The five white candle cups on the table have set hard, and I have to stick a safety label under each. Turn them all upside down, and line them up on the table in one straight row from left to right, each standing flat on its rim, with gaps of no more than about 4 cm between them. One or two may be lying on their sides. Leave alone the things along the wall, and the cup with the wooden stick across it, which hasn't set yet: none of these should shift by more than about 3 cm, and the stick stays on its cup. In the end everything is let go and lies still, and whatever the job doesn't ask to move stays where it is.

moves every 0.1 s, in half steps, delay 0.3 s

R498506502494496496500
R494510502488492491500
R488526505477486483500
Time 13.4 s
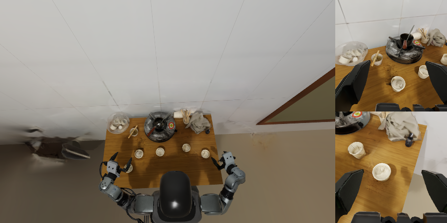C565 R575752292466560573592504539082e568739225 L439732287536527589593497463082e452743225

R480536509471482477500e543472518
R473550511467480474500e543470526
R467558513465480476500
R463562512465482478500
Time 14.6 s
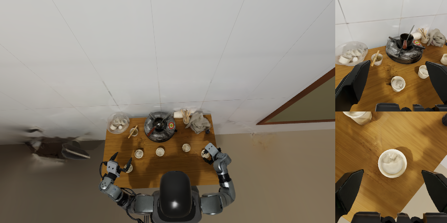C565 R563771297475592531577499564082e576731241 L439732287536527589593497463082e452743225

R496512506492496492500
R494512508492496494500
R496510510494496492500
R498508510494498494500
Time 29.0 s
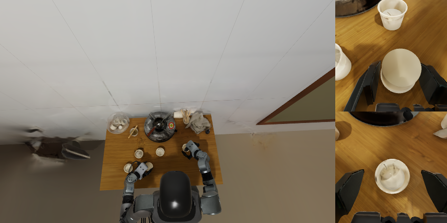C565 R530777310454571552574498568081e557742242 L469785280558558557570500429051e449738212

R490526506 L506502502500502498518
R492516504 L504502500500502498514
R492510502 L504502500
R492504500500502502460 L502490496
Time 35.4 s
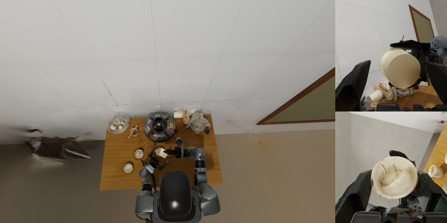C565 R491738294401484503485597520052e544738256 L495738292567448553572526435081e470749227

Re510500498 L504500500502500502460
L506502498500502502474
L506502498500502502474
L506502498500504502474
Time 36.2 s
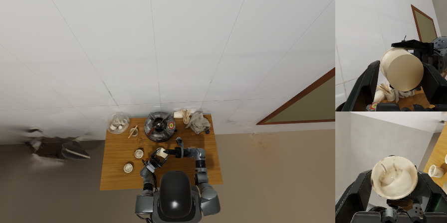C565 R491738294401484503485597520052e545738256 L495738293565448555573526437053e471749227

R514502505498500500511 L473510483489498512490
R514502505 L463518476483500519490
R516502507 L469526479477502527490
R520502509 L477528485475500529490
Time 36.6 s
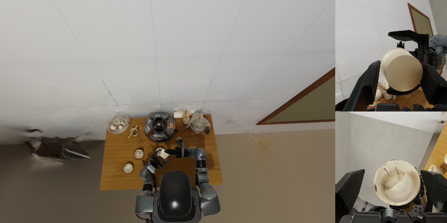C565 R493738294401484503485597520080e546738256 L495739291568451554571527434052e469748225

R524502511e534490510 L486530491475500531490
R526502511e536488510 L490532496474500533490
R526502511 L492534498472500533490
R522500511 L492536498472500533490
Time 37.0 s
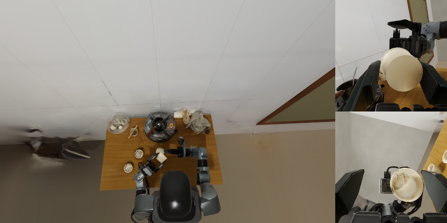C565 R495738295401485502485597519081e549737257 L491745287576471558564528429052e463746218

R522500511 L490536498472500533490
R520500511 L490536498472500533490
R518500509 L490536496472500533490
R516502509 L490536496472500533490
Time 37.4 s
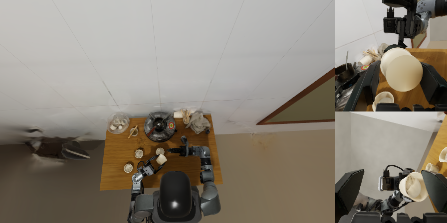C565 R499739296401484502485597519081e553735259 L491752285582497558556528422052e458743214

R514502509 L492536494470500535490
R512502509 L492538494470500535490e486494503
R512502509 L492538494470500535490e490498510
R512504509 L492540494470500533490
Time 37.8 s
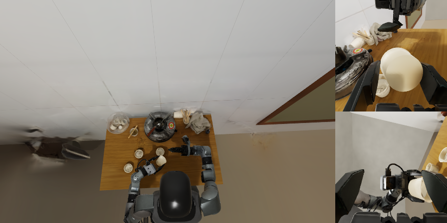C565 R501739297401483502484597519081e555734260 L490758284581524554549525416052e453741213

R512502509 L492538492470502535490
R510502508e518490505 L492540492470502535490
R510502506e518490503 L492538490470502535490
R508498506 L492540490470502535490
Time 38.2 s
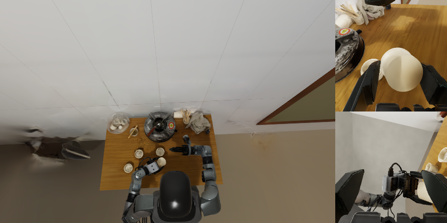C565 R503739298401483502484597519081e556733260 L490765283574549546543518412052e451740215

R504498506 L492542490470502535490
R508500508 L490544490470500535490
R508500508 L490544490473500531490
R508498508 L490542492477500527490
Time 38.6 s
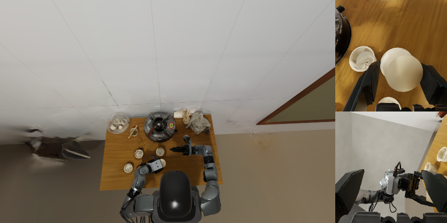C565 R503739298401484501484597518081e558732261 L490773281561572532537510407052e448740223

R508498508 L490538494481500521490
R508498506 L490528498487500517490
R506498504 L492522500494498510490
R504498504 L494516504498498506490
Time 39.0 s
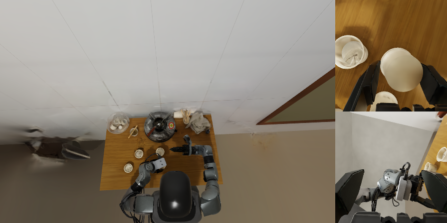C565 R504740298401484501484597518081e558732261 L489778280550584521534503406052e448741231

L494514506
L494514508500498504490
L496512510
L496512508
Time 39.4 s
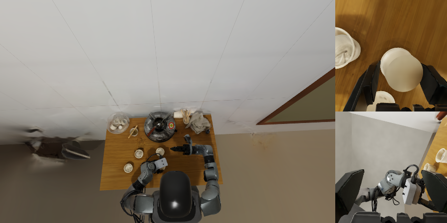C565 R504739298401484502485597519081e558732261 L489783278546588515534499406052e449741234

L496506510
L496502510
L496500508
L496498508
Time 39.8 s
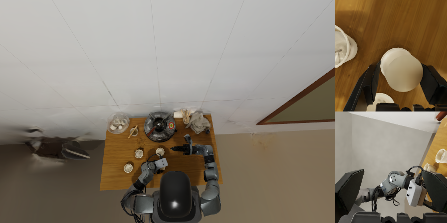C565 R505739299401484502485597519081e558732261 L489785278545588514534498406052e449742234

L496498508
L496498506
L496498506
L498498504
L498498504
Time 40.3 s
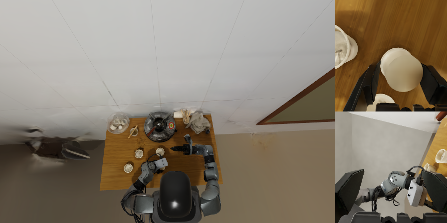C565 R505739299401484502485597519081e558732261 L489785279544588514534499406052e449742234

hold
hold
hold
hold
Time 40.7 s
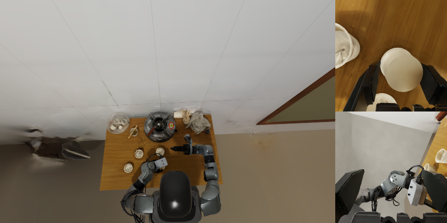C565 R505739299401484502485597519081e558732261 L488785279544588515534499406052e449742234

L500502502494500504490
L502504502488500505490
L502508498482502507490
L502510494480500505490
L502508494484500505490
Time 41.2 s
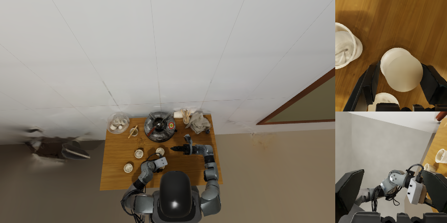C565 R505739299401484502485597519081e558732261 L488785280543589515535499406052e449742235

L502506492486500503490
L502504494492500502517
L502504494496500500517
L502502496498500500514
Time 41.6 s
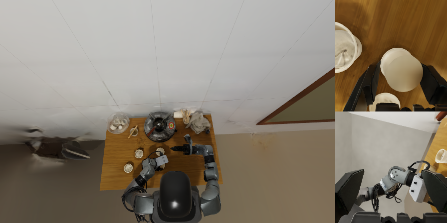C565 R505739299401484502485597519081e558732261 L488786281540592507535492407052e450741240

hold
hold
hold
hold
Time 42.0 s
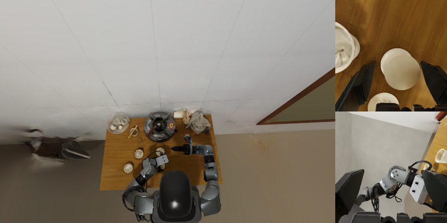C565 R505739299401484502485597519081e558732261 L488786280539592505535491407067e450741241

L498486500
L496472500
L490440506504496500500
L485420511506490500500
L488436542510482500515
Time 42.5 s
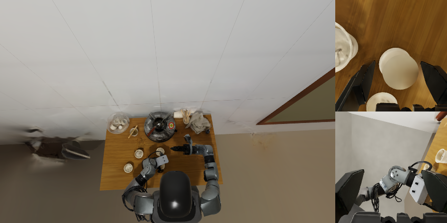C565 R505739299401484502485597519081e558732261 L488785280540592504535489407067e450741242

L491464566512478501515
L493488572510478502508
L489500564508480504500
L491504556508484502500
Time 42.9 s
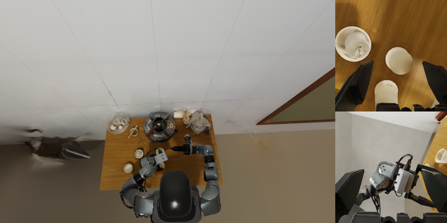C565 R505739299401484502485597519081e558732261 L487775283540591510539492408077e448738246

L492506548506488502500
L492502544506492502500
L494502536506494502500
L497500530506496500500
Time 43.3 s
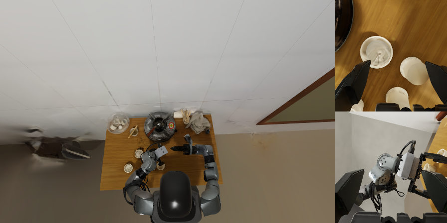C565 R505739299401484502485597519081e558732261 L487775293538591516548495412081e452738251

L497500526506496500500
L497498524504496500500
L497498522
L497496522504496500500
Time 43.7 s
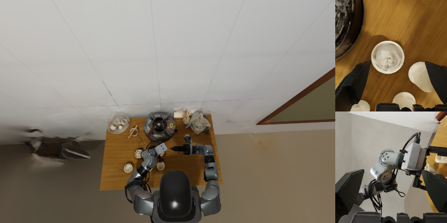C565 R505739299401484502485597519081e558732261 L487776297537591518551497414081e454738253

L499496520506496500500
L499496516
L497494512
L498494510
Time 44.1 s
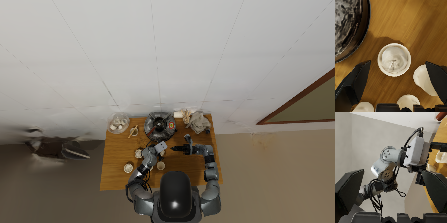C565 R505739299401484502485597519081e558732261 L486776300536591520552498415081e455738254

L500494510
L500494510
L500496506
L500496504
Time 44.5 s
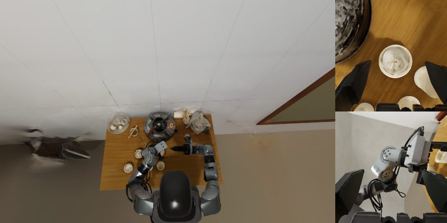C565 R505739299401484502485597519081e558732261 L486776301536591521553499415081e455738254

hold
hold
hold
hold
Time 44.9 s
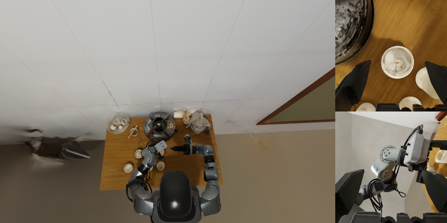C565 R505739299401484502485597519081e558732261 L486776302536591522553499415081e455738254

R502500498500504500500 L502516500
R502500498500506500500 L504532502
R504498498500508502500 L504546500
R504496498500508502500 L504550500
R506498496500508500500 L502542500
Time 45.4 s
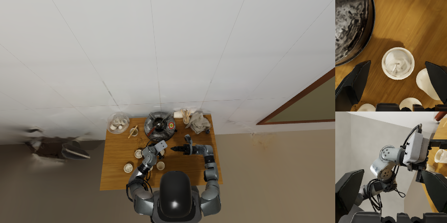C565 R505740299401485503486597519081e558732261 L487777302536591522553500415081e456738254

R506498494500508500500 L502534500
R508498494502510502500 L500524498
R510498494500512502500 L502516494
R510496494500512502500 L500510494496500500460
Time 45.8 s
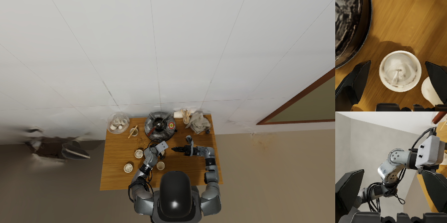C565 R506740298401485508487597520081e559734258 L488784303536591523553500415081e458740253

R510496492500512502500 L502508494496500500460
R510496492502512502500e513510471 L502506494496500500460
R512498493502512500500e515508471 L502504496498502500473
R510496494502510502500 L502504496498502500473
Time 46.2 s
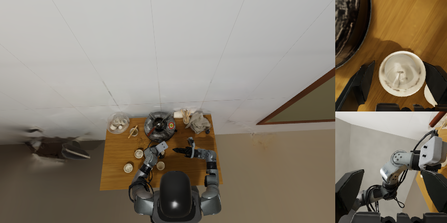C565 R508740297402485515488597521081e559737253 L487786303535591523553500415061e459741252

R508496490500508502500 L502504496498502500473
R510496492500510502500 L500492496500500498490
R512498493500510502500 L500480496
R510498492500510502500 L504452496509504486490
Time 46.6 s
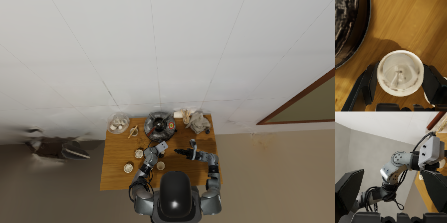C565 R510740296404485522490597522081e561739248 L488786303536591522553500415054e459741252

R510500492500508500500 L508428496517506477490
R508498492500508502500e511502478 L514422497524508467490
R508500492500506500500e513500481 L520426497528510463490
R506500494500506502500 L522438497530510461490
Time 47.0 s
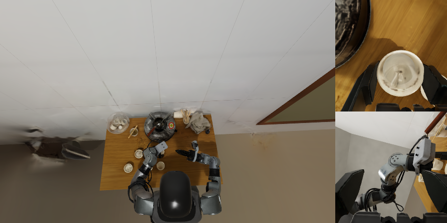C565 R512740295405485527491597523081e561740245 L488782302539589523552499415054e457741251

R504500494 L522444497530510463490
R504502494498504502500 L522446497532510461490
R506502494498506500500 L522446495532510461490
R506500496500506500500 L522446495532510461490
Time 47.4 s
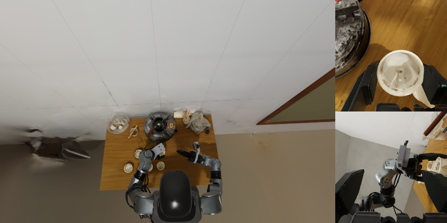C565 R513739294406485530492597523081e563740242 L491772300558575532548500412054e454742244

R506500496 L522446495532510463490
R504500496500504502500 L522448493530510463490
R504502496 L518452491528510463490
R504500496 L519452489528510461490
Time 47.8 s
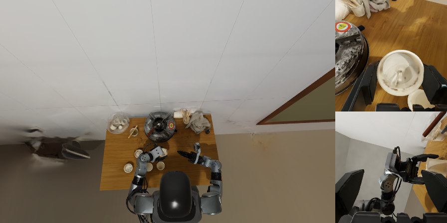C565 R514739294406485532493597524081e563740240 L495764299574554539543505410054e455744236

R504502496498504500500e511498486 L519454487528510461490
R504502496e511498486 L519454487528510461490
R502502494 L519454485528510461490
R500502494498502502500 L519456485528510461490
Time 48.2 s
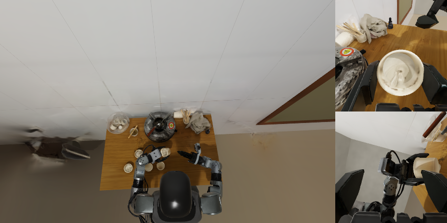C565 R515739294407485534493597524081e563741239 L499756297587527541540511409054e458746232

R502504494 L519456483528510463490
R502502496 L519456483528508463490
L517456485528508463490
R502502496 L511468488519506475490
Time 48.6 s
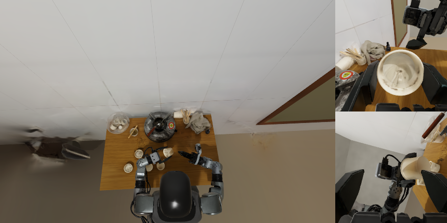C565 R515739293407485535493597524081e564740238 L503750296592503539538516409054e462747230

L508474490515506479490
L508476490515506481490
R500500500500502500500 L510476490515506479490
L508480490513504483490
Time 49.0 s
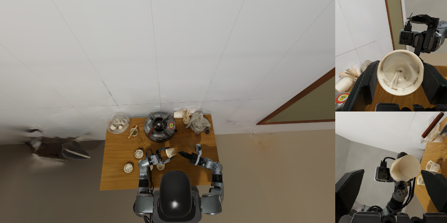C565 R516740293408485535493597523081e564740238 L505744294592482534537521410054e466748231

L508482490511504484490
L508482492509504486490e496498506
L508484492509504486490e494498508
L508484490509506486490
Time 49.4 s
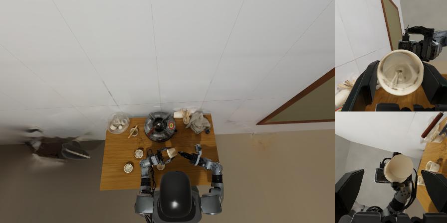C565 R516740293408485536493597523081e564740237 L507740293591470529537524410054e468748233

L508486492507504486490
L506492494504504492490
L504496494
L502496496
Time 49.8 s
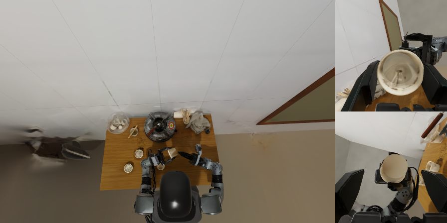C565 R516740293408485536493597523081e564740237 L508738292589461526537526411054e468748234

L502496496
L504498496
L502498496
hold
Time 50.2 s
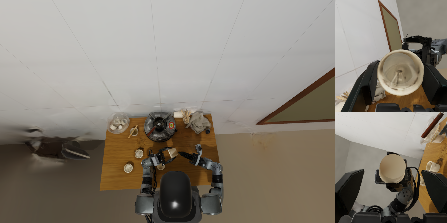C565 R516740293408485536493597523081e564740237 L508737292588460525537526411054e469748235

hold
hold
hold
hold
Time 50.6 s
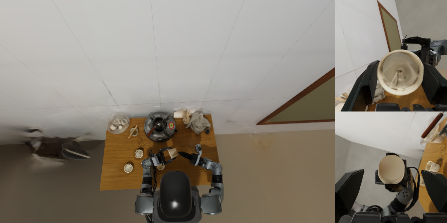C565 R516740293408485536493597523081e564741237 L508737292588460525537526411054e469748235

R482498499
R464496500
R450492500
R444494497
R452492498
R462494498 Le484498501
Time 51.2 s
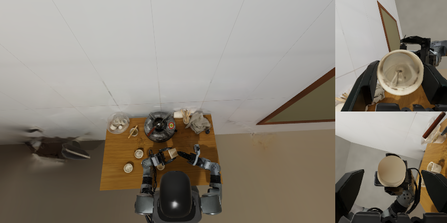C565 R512739293408485537493597523081e561742237 L508737291588460524537526411054e469748235

R476496499 Le482498501
R482496497
R488498497502496500460
R490498498502496500460
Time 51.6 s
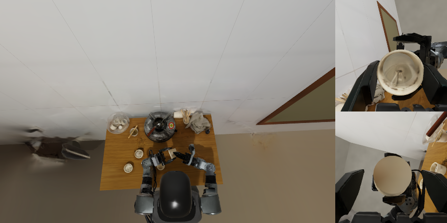C565 R505738293408485537493597523081e557743237 L508737291588460524536527411054e468748235

R492498496502496500460
R494500496500498498475
R494500498500498498475
R494500498500498500475
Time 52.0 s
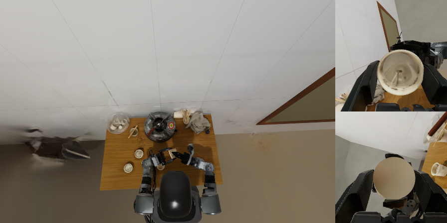C565 R504738293408485537493597523052e556743237 L508737291588459524537526411054e467748235

R496500496 L500500500500498502514
R496500496 L498500500500498502513
R506502498502498498490 L490502496500500502526
R516504501 L480508491498500504517
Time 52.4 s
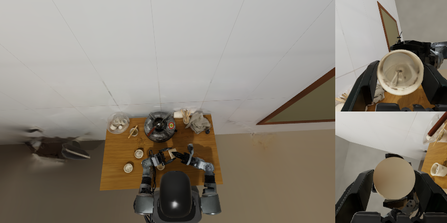C565 R504738293408485537494597524052e556743237 L508737291588459524537526411055e467748235

R530514497509496486490 L455518486489496512509
R538520498517494477490 L433522485483492519500
R530518499515496481490 L448512490487494515500e449486470
R514524495517494479490 L454512500485490517500e453482476
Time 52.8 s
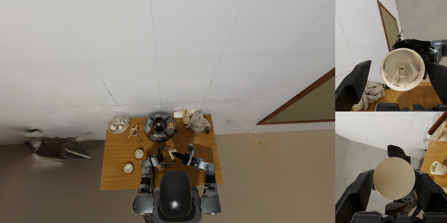C565 R505738293407486535495597525052e558743237 L506738291589462526537526411081e465748233

R506534492521494473490 L454522504479488521500
R503550488528492463490 L448534508473486531500
R497554486530492461490 L445534514472484533500
R495558486530492461490 L447536514472484535500
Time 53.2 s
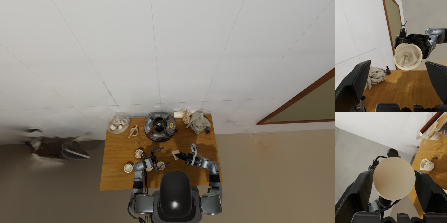C565 R509742291405495530506594533052e563741238 L497742289591476533538522410081e456745228

R495556486530492461490 L447538514470484535500
R495556486530492461490 L445536514470484535500
R495556486530492459490 L445536514472484535500
R495556486530492459490 L443538513472484535500
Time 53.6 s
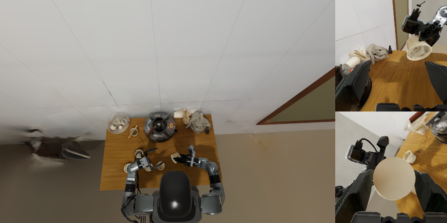C565 R508751289404512525523584548052e565740237 L488748290591500542541514410081e448741225

R497558488530492459490 L443538513472484535500
R496554490530490459490 L441538513470484535500
R498550490532490459490 L441538513470484535500
R498544492532490459490 L441538515472482537500
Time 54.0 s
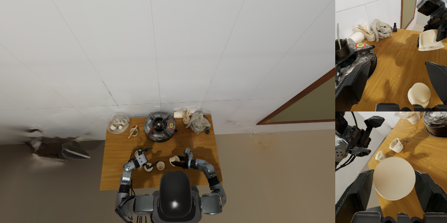C565 R506762285408532522539566564052e567739236 L479756293583530546547507412081e441735225

R498540494532492461490 L441536515472482537500
R500536496530492461490 L441538511472484537500
R502530498532492461490 L439538511470484537500
R504528498532490459490 L440540509470484537500
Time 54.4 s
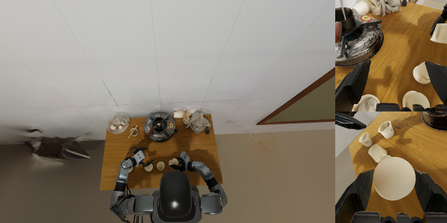C565 R505769283415547523546547575052e567739235 L471762294573551546552502415081e437731227

R504526498530490459490 L440540509470484535500
R504518502521494471490e492504502 L454528504479488525500
R504522502517496477490e490506498 L458524504483488523500
R508526506517498479490 L460520506485488521500e503500520
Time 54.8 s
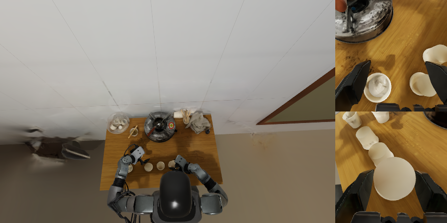C565 R504775281427562527549520585052e567739236 L462768296555574539559499419081e434727233

R508528504517496477490 L458518508485490521500
R508524506515498481490 L462516506487490517500
R506520506511498488490 L468512503489492516500
R506518506506500492490 L472508505493492514500
